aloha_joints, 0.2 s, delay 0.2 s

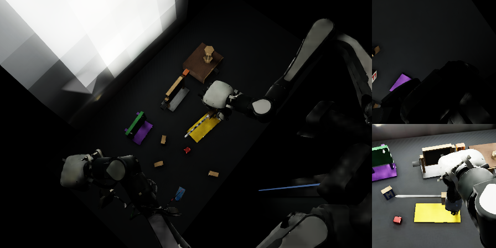R joints -15 -89 41 -80 -82 33, 368 7 116, 6 56 -82, 99 -12 0, 28, tips -48 -99 66, -48 -45 70, -30 -74 2, -42 -74 -12, -52 -71 -29. L joints 7 -43 79 62 57 -3, 518 447 208, 14 -12 -98, 69 72 0, 30, tips 11 -97 78, 11 -41 79, 18 -73 14, 36 -72 6, 55 -70 -2. Camera 239 317 1011, 19 -21 -96, -76 -65 0
[0.128, -0.754, 1.385, 1.090, 1.001, -0.051, 0.30, 0.011, -0.097, 0.078, 0.011, -0.041, 0.079, 0.018, -0.073, 0.014, 0.036, -0.072, 0.006, 0.055, -0.070, -0.002, -0.259, -1.557, 0.710, -1.394, -1.434, 0.573, 0.30, -0.048, -0.099, 0.066, -0.048, -0.045, 0.070, -0.030, -0.074, 0.002, -0.042, -0.074, -0.012, -0.052, -0.071, -0.029]

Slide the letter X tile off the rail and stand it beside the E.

[0.128, -0.754, 1.385, 1.090, 1.001, -0.051, 0.37, 0.011, -0.096, 0.078, 0.011, -0.042, 0.079, 0.018, -0.073, 0.014, 0.036, -0.072, 0.006, 0.055, -0.070, -0.002, -0.278, -1.565, 0.720, -1.411, -1.424, 0.583, 0.37, -0.048, -0.099, 0.066, -0.048, -0.045, 0.070, -0.030, -0.074, 0.002, -0.042, -0.074, -0.012, -0.052, -0.071, -0.029]
